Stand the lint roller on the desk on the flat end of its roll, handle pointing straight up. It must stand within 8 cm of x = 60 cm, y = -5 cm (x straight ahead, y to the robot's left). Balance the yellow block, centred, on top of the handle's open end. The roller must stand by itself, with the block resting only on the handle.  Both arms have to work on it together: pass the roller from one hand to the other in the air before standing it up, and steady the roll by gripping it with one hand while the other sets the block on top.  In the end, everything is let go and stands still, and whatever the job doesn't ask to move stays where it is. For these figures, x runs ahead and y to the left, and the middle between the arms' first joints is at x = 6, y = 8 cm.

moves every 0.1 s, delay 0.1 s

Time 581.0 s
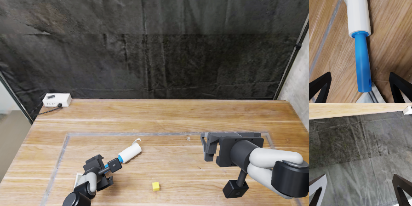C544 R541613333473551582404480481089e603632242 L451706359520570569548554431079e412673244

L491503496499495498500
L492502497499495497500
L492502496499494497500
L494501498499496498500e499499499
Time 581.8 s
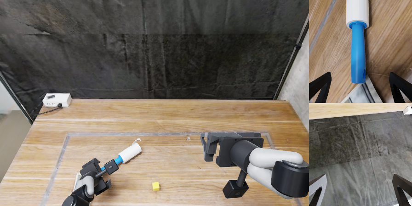C544 R541613332473551582404480481089e603632242 L448708357518571568555550433079e412674241

L496500501
L497500501
L497500501
L499500500
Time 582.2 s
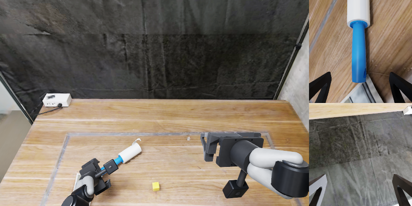C544 R541613332473551582404480481089e603632242 L448708357518571568555550433079e412674242

hold
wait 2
L502511510500500500475
L504521519500500500475
L507521521500500499486
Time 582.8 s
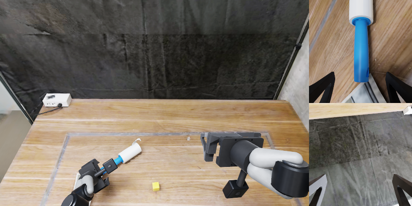C544 R541613332473551582404480481089e603632242 L447711359516572568556550434061e413674243

L508512519
L508508518
L509509515
L508508512
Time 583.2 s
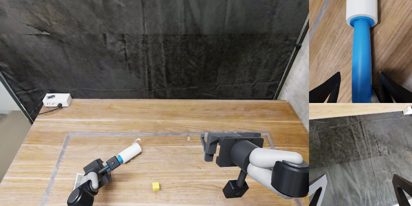C544 R541613332473551582404480481089e603632242 L447717365516572568557550434053e416676249

L507505510
L507504508
L507504507
L507504506
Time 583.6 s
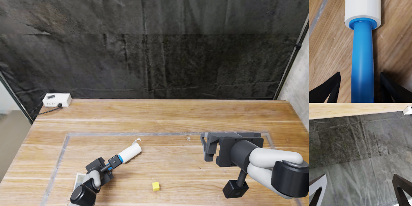C544 R541613332473551582404480481089e603632242 L448720369516572568557550434053e418677251

L507503507
L507503507
L507502504
L506502500500502500462
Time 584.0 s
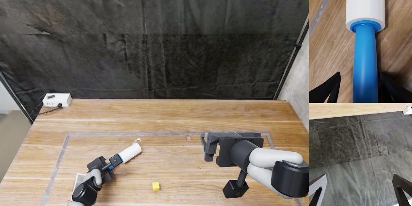C544 R541613332473551582404480481089e603632242 L448721371516571568557550435053e419678253

L506502499500502500462
L505501499500501500475
L505500499500501500487
L505500499500501500487
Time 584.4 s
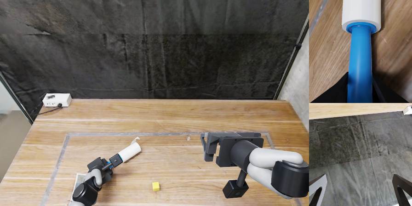C544 R541613332473551582404480481089e603632242 L449722371516571568557550435029e420678253

L505501499500501499487
L504501499
L504500500
hold
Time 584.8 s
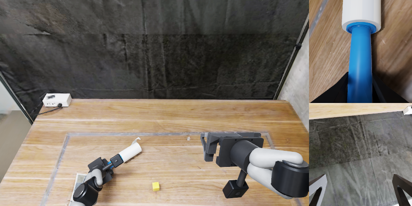C544 R541613332473551582404480481089e603632242 L449722371516571568556550434029e420678253

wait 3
R499501500 L499494500
R498502501499499499500 L499487500
R495505501499497499500 L501477498501502502490
R493508501498495499500 L500470496501503503490
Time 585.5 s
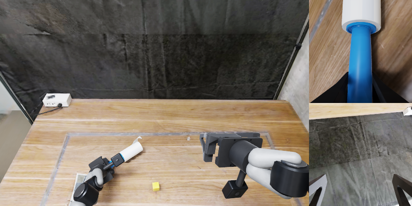C544 R540613333473552581404480480089e603632242 L451719371518571569556550434029e419677253

R492512502497494498500 L502467495503507506490
R490515503496492497500 L505468494505510508490
R487518503496491496500 L507476492507513511490
R486519503496490496500 L511481490507515512490
